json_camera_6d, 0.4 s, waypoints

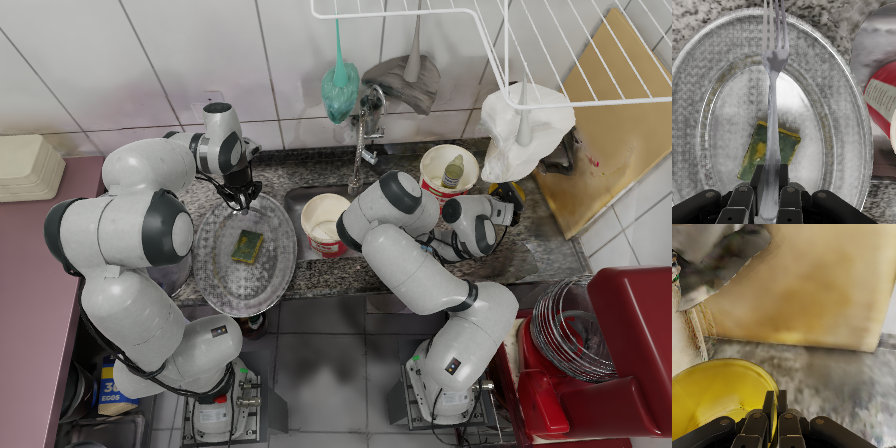R 594 -54 1338, 79 -6 61, 36 84 -39, 7. L -281 -57 1256, 2 64 77, 99 -10 6, 17. Camera 1358, -1 -48 -87
{"right": {"position": [0.594, -0.054, 1.338], "rotation": [0.492, -0.533, -0.689, 0.363, 0.844, -0.395], "gripper": 0.007}, "left": {"position": [-0.281, -0.057, 1.256], "rotation": [-0.110, -0.761, 0.639, 0.994, -0.096, 0.058], "gripper": 0.017}}

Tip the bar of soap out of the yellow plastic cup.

{"right": {"position": [0.594, -0.060, 1.328], "rotation": [0.490, -0.535, -0.688, 0.363, 0.843, -0.397], "gripper": 0.000}, "left": {"position": [-0.281, -0.057, 1.256], "rotation": [-0.110, -0.761, 0.640, 0.994, -0.096, 0.057], "gripper": 0.000}}
